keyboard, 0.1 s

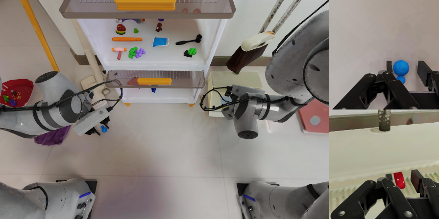R 394 685 464, 23 37 90, 97 0 -25, 38. L -308 692 224, 16 97 -19, -74 0 -67, 46. Camera 711, -1 90 43, 100 1 0

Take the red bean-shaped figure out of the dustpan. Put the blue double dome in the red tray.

-
